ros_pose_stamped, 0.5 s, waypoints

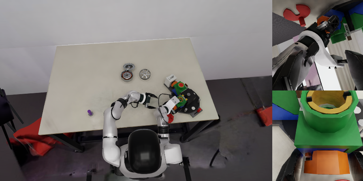R 338 -251 47, 45 -74 -50, -85 -52 0, 63. L 329 -111 130, -6 -84 -54, 92 -26 30, 59. Camera -100 35 1049, 49 -3 -87, -5 -100 0
right_pose: {position: {x: 0.3383, y: -0.2512, z: 0.0471}, orientation: {x: 0.756, y: -0.425, z: 0.435, w: 0.242}}
right_gripper: {position: 0.0635}
left_pose: {position: {x: 0.3293, y: -0.1107, z: 0.1299}, orientation: {x: 0.740, y: 0.469, z: -0.287, w: 0.387}}
left_gripper: {position: 0.0592}

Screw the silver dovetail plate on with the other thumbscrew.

right_pose: {position: {x: 0.3384, y: -0.2513, z: 0.0449}, orientation: {x: 0.755, y: -0.424, z: 0.437, w: 0.242}}
right_gripper: {position: 0.0776}
left_pose: {position: {x: 0.3293, y: -0.1108, z: 0.1300}, orientation: {x: 0.740, y: 0.470, z: -0.287, w: 0.387}}
left_gripper: {position: 0.0600}
